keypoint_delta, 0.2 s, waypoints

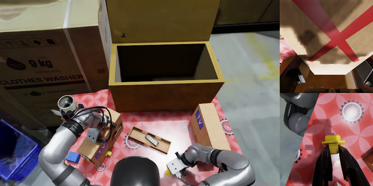R 143 856 136, -46 85 -26, -49 0 87, 16. L -153 741 323, 17 93 33, -88 0 47, 72. Camera 899, 0 83 55, 100 0 0

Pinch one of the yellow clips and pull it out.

R505514496491499516507499489 L499499502537501479465500517
